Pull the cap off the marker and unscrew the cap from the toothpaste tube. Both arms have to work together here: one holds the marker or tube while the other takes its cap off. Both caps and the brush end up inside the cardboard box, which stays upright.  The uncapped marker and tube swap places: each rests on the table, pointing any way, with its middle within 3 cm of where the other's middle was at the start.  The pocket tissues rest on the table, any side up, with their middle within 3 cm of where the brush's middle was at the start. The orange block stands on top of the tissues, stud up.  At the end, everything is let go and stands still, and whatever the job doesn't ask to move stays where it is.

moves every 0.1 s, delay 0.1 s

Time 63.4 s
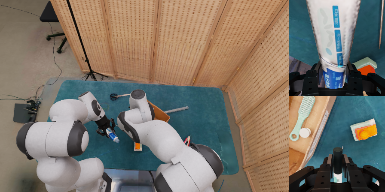C558 R499766368499600501473501404015e539648271 L456789352540582459572500569035e431648298

R507485503 L513541490503505503490
R499493500 L506539495502503501490
R496496499 L503536497
R496496499 L501532498
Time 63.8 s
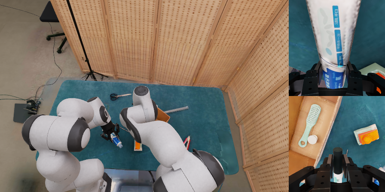C558 R503762370501600501469502405015e539648267 L460798349535584459576501565035e431649304

R496496499 L500528500
R496496500 L500523501503502500490
R496497500 L500520502503502500490
R496498500 L499517502503503500490
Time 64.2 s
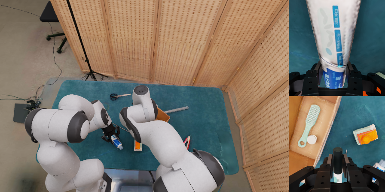C558 R503761370501600500469501405015e539648267 L460805348535584458575502566035e429652312

R497500499 L499515502503503500490
R498502499 L499512502503503500490
R499502500 L499509501503503500490
R499502500 L498507501503503500490
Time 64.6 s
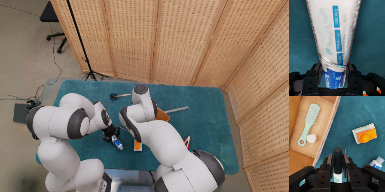C558 R502761369501600500470500405015e539648267 L460808348535584459574502567035e428653315

R500502500 L498506501503503500490
L498505501503503500490
L498505501503503500490
L498505500502503500490
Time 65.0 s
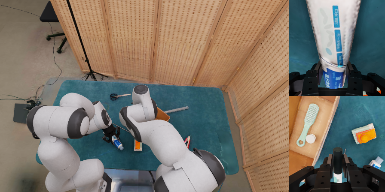C558 R502761369500600499470500405015e540648268 L460808348535584459575501566035e428653316

L498504499
L498503499
L498501499
L498500499
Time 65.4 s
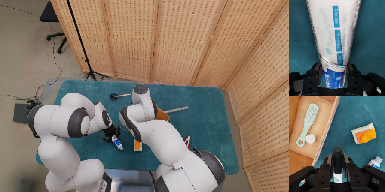C558 R502761369500600499470500405015e540648268 L460809348534585460576500565035e428654316

hold
hold
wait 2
L499499499500500500521
L499499500500500500521
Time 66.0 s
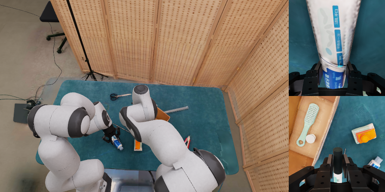C558 R502761369500600499470500405015e540648268 L460809348534585460576500564035e428654317

L499498500500500500521
L499498500500500500514
L494486505500500500505
L489474511
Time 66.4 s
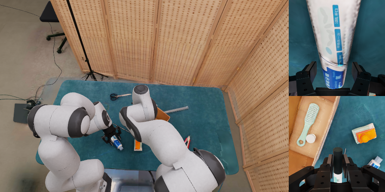C558 R502761369500600500470500405015e540648268 L460809348534585460577500564056e428653316

L481452522501490505500
L474433532502480510500
L471423538504468513500
L471419539505462514500
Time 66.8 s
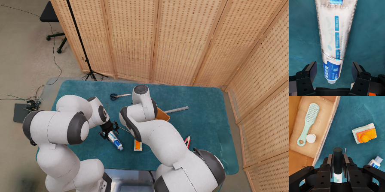C558 R502761370500600500470500405015e540648268 L455799356534587465570501571056e430650306

R490509499498500502490 L476424536506462510500
R480518498496500505490 L482431533505464506500
R462536491495500510490 L493456523504473502500
R447551484494501514490 L502479516502481500500
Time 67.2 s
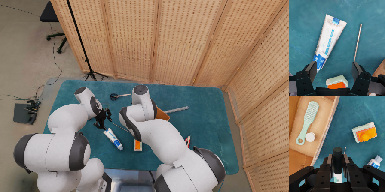C558 R500763370499600499470499405015e540648271 L448778368533593484543501591056e435646286

R437560478498501515490 L509502507500489498500
R435562474503501515490 L512517501498493498500
R442546480506502511490 L512522500498495498500
R451529488506502507490 L513523500498495499500
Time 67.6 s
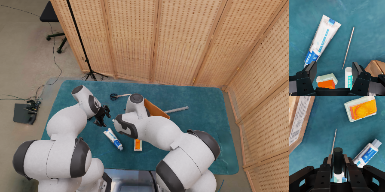C558 R482778366485599501471497404015e540647284 L448775371534593489534499594056e436646282

R469513495504502504490 L512520501499496499500
R484505501502502503490 L511517501499496499500
R494501503 L510512502499496499500
R497500503 L508508502500496499500
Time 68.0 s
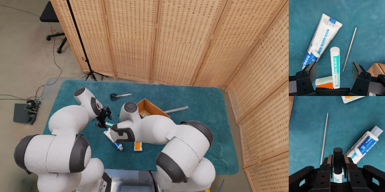C558 R473783363481598506471500404015e539648291 L449780370534593488533500594056e436646286

R498500502 L507506502500496499500
R498500502 L507504502500497499500
R498500502 L507504501500497499500
R498500501 L507504501500497499500
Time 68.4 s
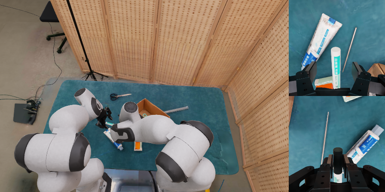C558 R473783364481598506470500405015e539648291 L450781370535593488533500594056e435646287

L505504501
L503503501
L501502501
hold
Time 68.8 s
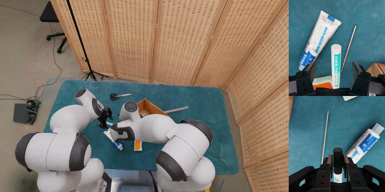C558 R472783364480598506469499405015e539648292 L451782370536593489531499595056e435646287

hold
hold
hold
L500499501500500500460
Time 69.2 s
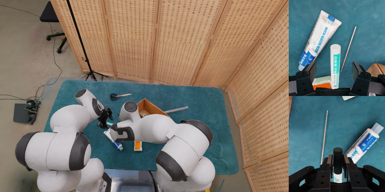C558 R472783364480598506469499405015e539648292 L451782370536593489530500595056e435646288

L500499501500500500460
L500499501500500500460
L500499501500500500460
L500499501500500500466
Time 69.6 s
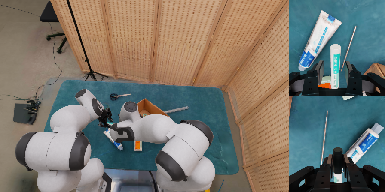C558 R472783364480598506469499405015e539648292 L451782370536593489530500595029e435646288

L500499501500500500476
L500499500499500500485
L500499500499500500486
L500499500499500500486
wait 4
R502500500
